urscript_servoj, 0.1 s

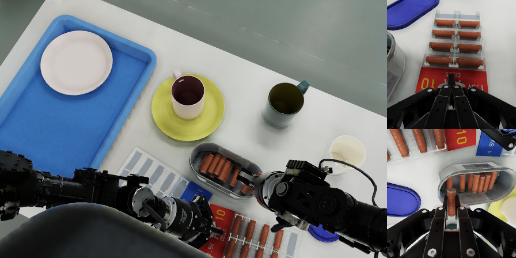R joints 81 -7 -35 80 -16 -4 -25, 337 -70 96, 20 23 -95, 3 97 24, 14. L joints -26 6 -9 -68 -25 13 11, 218 -31 17, 15 -69 -71, -98 -21 -1, 0. Camera 112 -23 1000, 30 14 -95, 42 -91 0
servoj([1.4208, -0.1268, -0.6038, 1.3966, -0.2876, -0.0695, -0.4318]) # right
rq_move(216) # right
servoj([-0.4489, 0.1038, -0.1644, -1.1873, -0.4397, 0.2246, 0.1845]) # left
rq_move(255) # left

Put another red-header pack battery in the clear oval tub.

servoj([1.3078, 0.0461, -0.5704, 1.1384, -0.2741, -0.0584, -0.4007]) # right
rq_move(255) # right
servoj([-0.4489, 0.1038, -0.1645, -1.1877, -0.4398, 0.2254, 0.1845]) # left
